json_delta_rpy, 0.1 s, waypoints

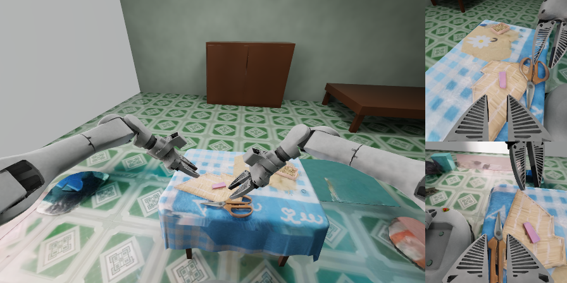R 521 -60 98, -1 64 -77, 100 1 0, 39. L 617 100 116, 20 -61 -76, -95 -31 0, 39. Base. Camera 41 22 649, 84 0 -54, 0 -100 0

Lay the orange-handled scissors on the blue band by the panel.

{"right": {"position": {"x": 1.1, "y": -9.4, "z": 12.8}, "rotation": {"roll": 0.3, "pitch": -0.4, "yaw": -0.4}}, "left": {"position": {"x": -0.7, "y": -0.3, "z": -0.4}, "rotation": {"roll": 0.0, "pitch": 0.0, "yaw": 0.2}, "grip": 0.34}, "base": {"forward": -0.3, "left": 0.0, "turn_left": 0.0}}
